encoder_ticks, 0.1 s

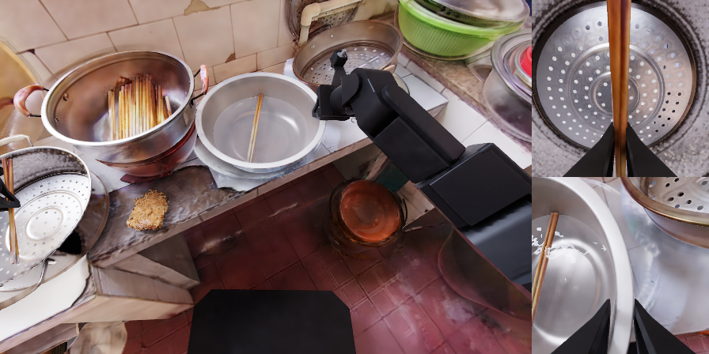R joints -38 21 43 -86 -49 -28 65, 653 -104 93, 46 31 -83, 21 -95 -23, 22. L joints 79 -86 -112 100 112 37 -43, 398 522 95, 8 2 -100, 49 -87 2, 10. Torso joints 60. Base. Camera 217 26 520, 50 0 -86, 1 -100 0
1618,2283,2542,1074,1492,1731,2787,22,2943,1067,777,3190,3324,2464,1563,10,60,0,0,2048

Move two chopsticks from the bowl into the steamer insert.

1618,2283,2542,1074,1492,1731,2787,19,2916,1091,762,3159,3347,2443,1595,6,60,0,0,2048
